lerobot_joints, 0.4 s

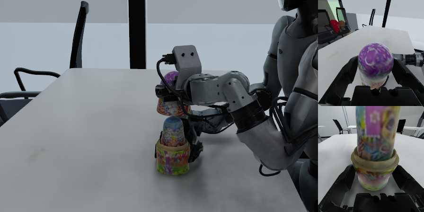R joints -37 2 -10 43 -12 -24 72, 288 24 29, 25 96 -15, 97 -26 -2, 76. L joints -40 24 4 -36 -15 68 -57, 290 17 196, 39 -88 -26, -91 -40 1, 67. Camera 247 907 460, 8 -94 -32, -100 -8 0
{"right_j1.pos": -36.6, "right_j2.pos": 1.6, "right_j3.pos": -10.4, "right_j4.pos": 43.1, "right_j5.pos": -12.1, "right_j6.pos": -24.0, "right_j7.pos": 72.3, "right_grip.pos": 93, "left_j1.pos": -39.6, "left_j2.pos": 24.3, "left_j3.pos": 3.9, "left_j4.pos": -35.8, "left_j5.pos": -14.7, "left_j6.pos": 67.8, "left_j7.pos": -57.0, "left_grip.pos": 82}

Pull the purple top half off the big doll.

{"right_j1.pos": -36.6, "right_j2.pos": 1.6, "right_j3.pos": -10.4, "right_j4.pos": 43.1, "right_j5.pos": -12.1, "right_j6.pos": -24.0, "right_j7.pos": 72.3, "right_grip.pos": 43, "left_j1.pos": -38.2, "left_j2.pos": 26.1, "left_j3.pos": 8.8, "left_j4.pos": -35.1, "left_j5.pos": -14.3, "left_j6.pos": 68.0, "left_j7.pos": -56.6, "left_grip.pos": 34}
